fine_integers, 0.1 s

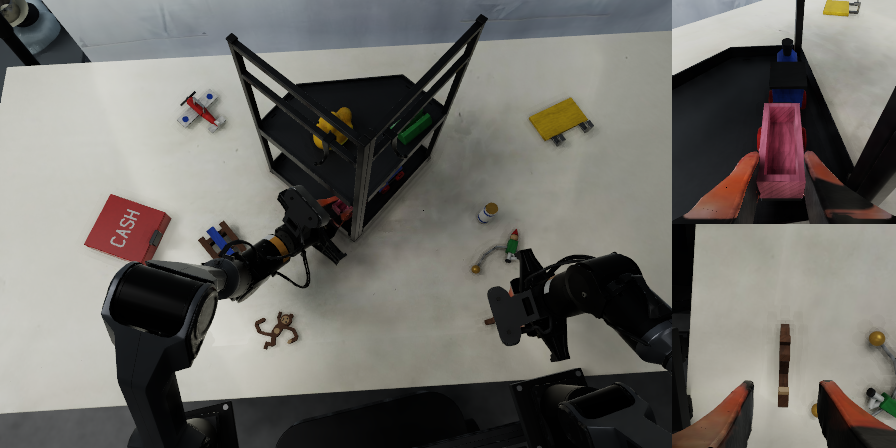R 156 -239 101, -1 7 -100, 99 13 0, 43. L 374 35 47, 54 -74 -41, -80 -59 0, 27. Camera 73 59 874, 31 -2 -95, -8 -100 -1
15624,-23882,10081,-20395,-23137,-756,4330,37389,3469,4704,20419,-10324,13290,2681

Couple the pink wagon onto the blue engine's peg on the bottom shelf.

15620,-23872,10084,-20405,-23129,-762,4282,37452,3345,5672,20207,-10198,13457,1978
